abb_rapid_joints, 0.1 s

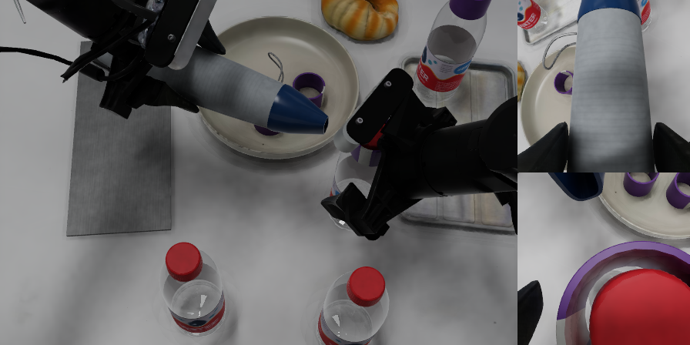R joints 23 98 -58 40 34 -70, 333 -89 113, 25 49 -83, 88 -48 -2, 84. L joints -20 104 -85 -32 58 107, 379 80 183, 15 -52 -84, -91 26 -33, 54. Camera 30 -34 688, 45 7 -89, 16 -99 0
T_ROB_R: MoveAbsJ [23.1,97.7,-57.9,40.2,33.5,-69.7], vmax, fine, tool0;
T_ROB_R: g_MoveTo 84.1;
T_ROB_L: MoveAbsJ [-20.2,104.1,-85.1,-31.9,58.1,106.5], vmax, fine, tool0;
T_ROB_L: g_MoveTo 54.4;

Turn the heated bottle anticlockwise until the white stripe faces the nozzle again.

T_ROB_R: MoveAbsJ [28.4,94.6,-53.4,27.0,20.9,-39.3], vmax, fine, tool0;
T_ROB_R: g_MoveTo 85.0;
T_ROB_L: g_MoveTo 29.7;
